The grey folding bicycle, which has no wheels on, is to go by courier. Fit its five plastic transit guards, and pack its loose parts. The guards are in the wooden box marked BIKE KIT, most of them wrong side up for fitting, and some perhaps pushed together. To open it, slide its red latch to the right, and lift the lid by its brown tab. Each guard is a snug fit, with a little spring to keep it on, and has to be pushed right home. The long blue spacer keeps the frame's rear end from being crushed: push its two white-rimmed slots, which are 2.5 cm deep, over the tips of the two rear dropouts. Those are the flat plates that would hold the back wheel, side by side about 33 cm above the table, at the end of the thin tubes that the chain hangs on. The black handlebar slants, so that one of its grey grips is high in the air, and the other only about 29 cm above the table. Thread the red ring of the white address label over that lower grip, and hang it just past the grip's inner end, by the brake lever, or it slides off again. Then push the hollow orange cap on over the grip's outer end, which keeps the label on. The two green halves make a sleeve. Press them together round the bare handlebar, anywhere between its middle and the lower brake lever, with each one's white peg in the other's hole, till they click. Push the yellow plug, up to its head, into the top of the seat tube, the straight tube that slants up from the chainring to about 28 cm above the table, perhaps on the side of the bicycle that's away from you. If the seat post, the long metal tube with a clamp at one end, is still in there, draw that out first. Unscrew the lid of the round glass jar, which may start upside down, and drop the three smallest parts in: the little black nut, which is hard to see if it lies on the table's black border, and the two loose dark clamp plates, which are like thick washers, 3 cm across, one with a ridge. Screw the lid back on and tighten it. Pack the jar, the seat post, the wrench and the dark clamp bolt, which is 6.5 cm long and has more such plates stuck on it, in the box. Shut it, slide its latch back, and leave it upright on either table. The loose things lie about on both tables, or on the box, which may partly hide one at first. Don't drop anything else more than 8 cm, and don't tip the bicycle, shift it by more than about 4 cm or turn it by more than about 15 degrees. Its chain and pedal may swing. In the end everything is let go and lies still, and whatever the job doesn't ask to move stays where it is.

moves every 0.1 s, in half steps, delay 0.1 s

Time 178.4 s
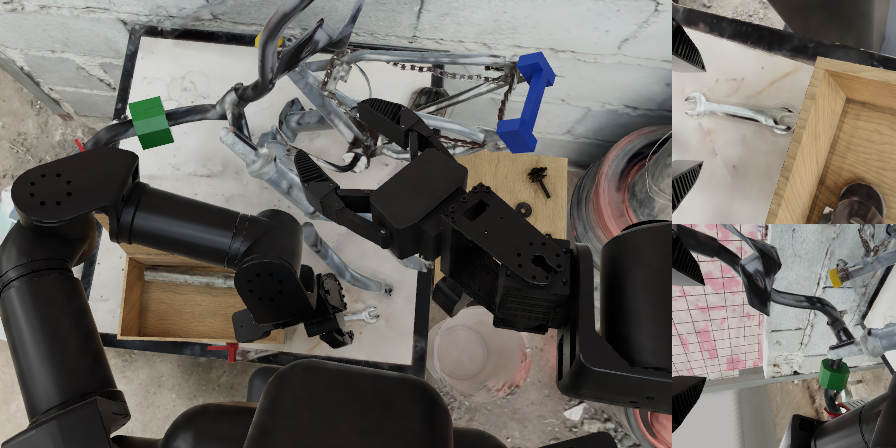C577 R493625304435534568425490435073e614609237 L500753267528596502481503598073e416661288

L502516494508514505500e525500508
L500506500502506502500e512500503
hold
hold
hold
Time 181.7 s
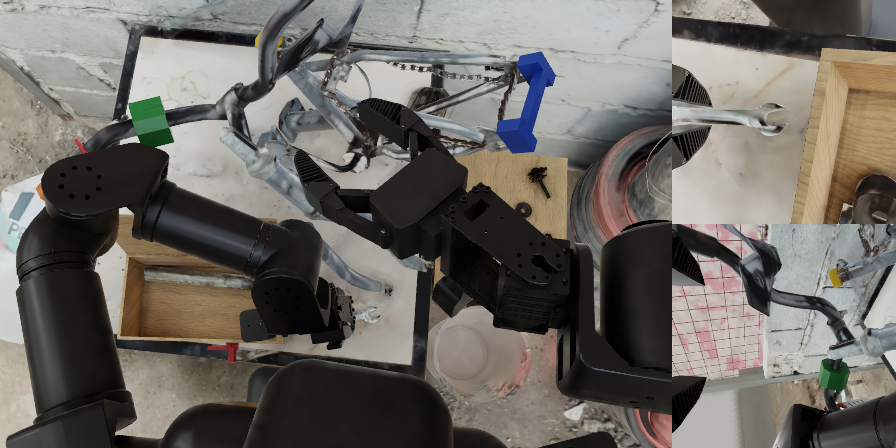C577 R493625304435534568425490435073e614609237 L502752265526597503488500599015e422660291

L502496504
L502496502
L502496502
L502496502
L502496502
hold
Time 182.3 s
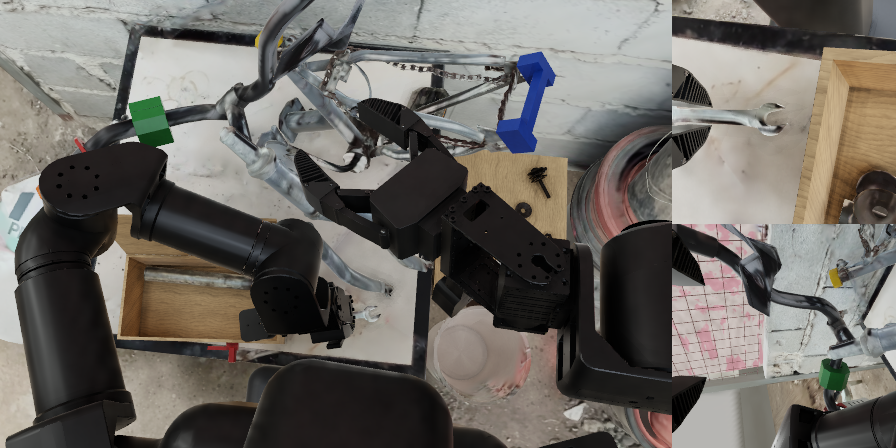C577 R493625304435534568425490435073e614609237 L502752266526597503488500599015e421659290

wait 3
L502498502500500496490e492498499
L500492506499502492490e476490496
L497482508499506486490e459480491
L497470510500508478490e439472485
L498458504500512474490e428466476
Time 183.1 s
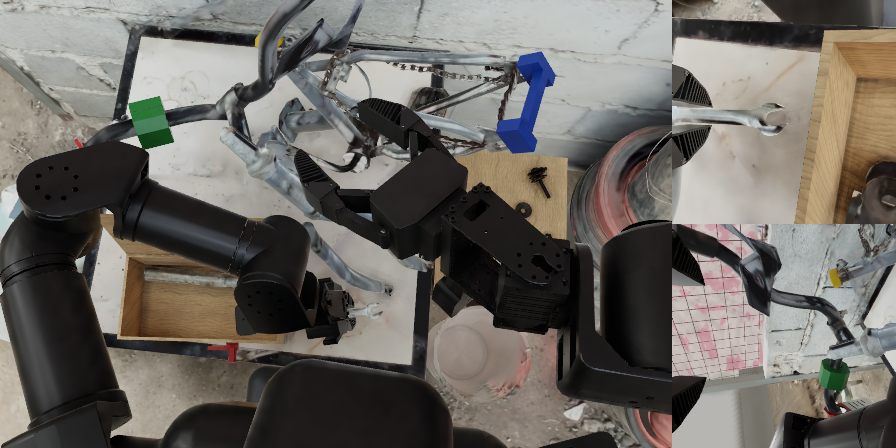C577 R493625304435534568425490435073e614609237 L502748267536593502492501600015e414656288

L496446498500518472490e420464470
L499436486500524470490e417464461
L498430478502526470490e419466454
L495428467504528472490e424470450
L491434463506526476490e434476449
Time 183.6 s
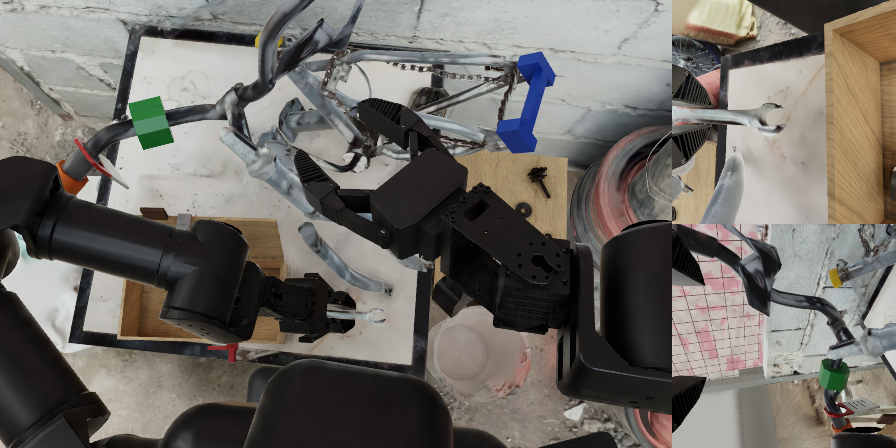C577 R493625304435534568425490435073e614609237 L502731264559580492514499599015e395648279

L491442463505524482490e447482454
L493456467505520486490e461488465
L496472480505512490490e476492476
L497490490e491498491
L498498496
